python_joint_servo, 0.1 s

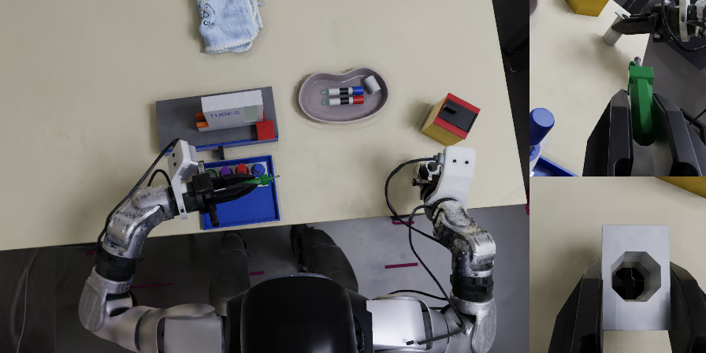R joints 9 -46 -26 -28 71 64 -23, 239 -293 38, 69 -11 -71, -17 -99 -1, 26. L joints -12 55 -2 -24 -74 42 -44, 222 49 154, 16 -98 -12, -84 -20 50, 11. Camera 114 31 921, 15 -1 -99, -7 -100 0
right.servo_j([0.165, -0.805, -0.458, -0.484, 1.243, 1.121, -0.393])
right.gripper.move(0.026)
left.servo_j([-0.218, 0.967, -0.038, -0.414, -1.284, 0.737, -0.767])
left.gripper.move(0.011)

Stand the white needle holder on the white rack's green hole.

right.servo_j([0.151, -0.815, -0.492, -0.497, 1.305, 1.162, -0.438])
right.gripper.move(0.000)
left.servo_j([0.040, 0.801, -0.025, -0.575, -1.059, 0.454, -0.771])
left.gripper.move(0.000)
